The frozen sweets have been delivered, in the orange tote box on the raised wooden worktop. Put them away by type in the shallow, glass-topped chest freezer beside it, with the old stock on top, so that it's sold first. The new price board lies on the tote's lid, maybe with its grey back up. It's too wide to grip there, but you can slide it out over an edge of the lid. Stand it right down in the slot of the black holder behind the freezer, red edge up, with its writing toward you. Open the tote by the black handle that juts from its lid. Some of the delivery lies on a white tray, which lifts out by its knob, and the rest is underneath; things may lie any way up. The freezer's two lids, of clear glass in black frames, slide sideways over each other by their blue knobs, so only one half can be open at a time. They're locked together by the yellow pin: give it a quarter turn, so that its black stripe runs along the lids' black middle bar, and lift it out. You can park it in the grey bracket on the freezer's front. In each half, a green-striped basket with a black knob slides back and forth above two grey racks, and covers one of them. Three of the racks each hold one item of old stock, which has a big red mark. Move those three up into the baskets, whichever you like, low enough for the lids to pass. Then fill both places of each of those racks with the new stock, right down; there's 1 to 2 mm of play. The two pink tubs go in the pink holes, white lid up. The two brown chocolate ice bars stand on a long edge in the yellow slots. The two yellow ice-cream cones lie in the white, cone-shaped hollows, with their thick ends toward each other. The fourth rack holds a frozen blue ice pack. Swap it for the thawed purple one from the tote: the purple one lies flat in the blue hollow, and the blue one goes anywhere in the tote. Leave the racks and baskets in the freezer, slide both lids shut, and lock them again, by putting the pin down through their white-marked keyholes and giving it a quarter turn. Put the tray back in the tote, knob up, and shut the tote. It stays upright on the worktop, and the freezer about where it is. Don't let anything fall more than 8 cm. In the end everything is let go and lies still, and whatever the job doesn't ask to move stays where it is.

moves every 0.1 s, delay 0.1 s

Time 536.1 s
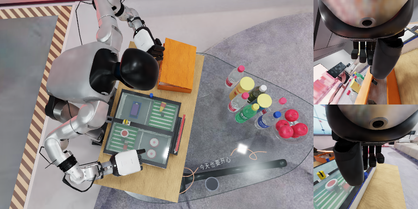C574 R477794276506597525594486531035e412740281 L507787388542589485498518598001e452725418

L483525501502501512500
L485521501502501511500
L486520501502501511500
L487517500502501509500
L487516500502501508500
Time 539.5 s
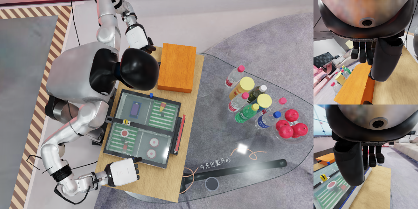C574 R475784267505597525594487532035e413731274 L493787391519597489498512599043e454713419

R501497497 L498492502500499498505
R501498497 L499491501500499498505
R501498498 L501494501
L503495501e493501499
L504497501e493503499
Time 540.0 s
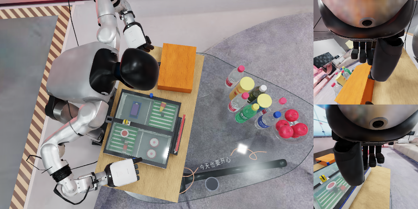C574 R475783266506597525594486531035e413730274 L491785391519598489497512599044e452711419

L503498500
L502499500
L503499501
L503499501
L502499501
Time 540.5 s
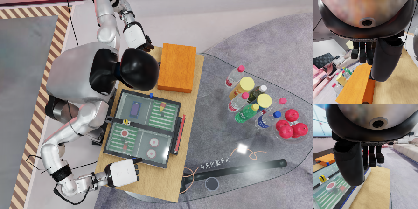C574 R475783266506597525594486531035e413730274 L492784391520597489497512599044e451711419

hold
hold
hold
hold
hold
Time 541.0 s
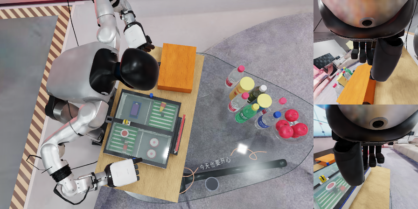C574 R475783266506597525594486531035e413730274 L492784391521597489497512599044e451711419

hold
hold
hold
hold
hold
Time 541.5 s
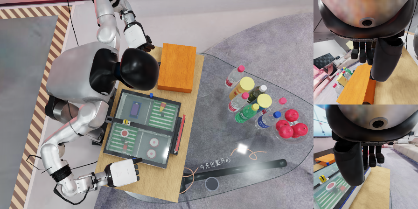C574 R475783266506597525594486531035e413730274 L492784391521597489497512599044e451711419

hold
hold
hold
hold
hold
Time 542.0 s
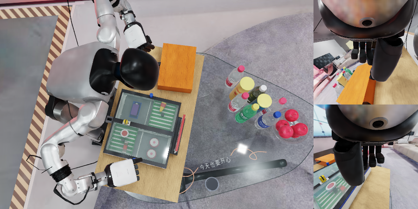C574 R475783266506597525594486531035e413730274 L492784391521597489497512599044e451711419

done
